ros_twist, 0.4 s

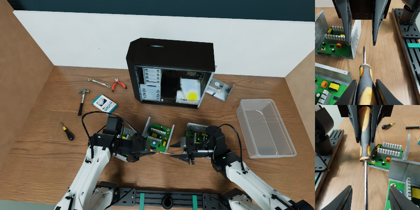R 181 -4 177, -2 97 -26, 100 1 -1, 38. L 172 84 196, 3 -89 -46, -100 -3 0, 19. Camera 6 48 870, 50 3 -87, 6 -100 0

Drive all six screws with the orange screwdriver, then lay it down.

right_twist: {linear: {x: 0.056, y: -0.177, z: 0.076}, angular: {x: -0.11, y: 0.12, z: -0.92}}
right_gripper: {position: 0.039}
left_twist: {linear: {x: 0.021, y: -0.025, z: 0.018}, angular: {x: 0.25, y: 0.45, z: 0.15}}
left_gripper: {position: 0.000}
